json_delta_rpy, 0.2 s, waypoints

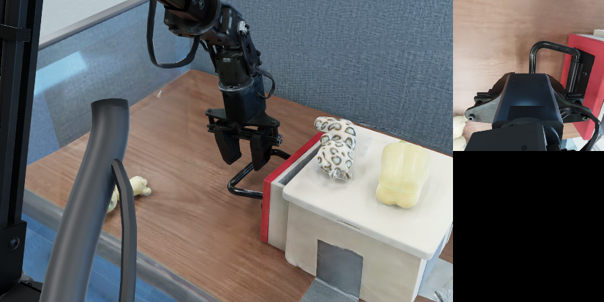R 344 36 51, 3 -17 -99, 7 -98 17, 37. Camera -100 -286 449, 64 51 -58, 62 -78 0

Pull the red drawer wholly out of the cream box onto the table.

{"arm": {"position": {"x": -3.9, "y": -2.0, "z": -12.9}, "rotation": {"roll": 0.0, "pitch": 0.7, "yaw": -0.1}, "grip": 0.00}}
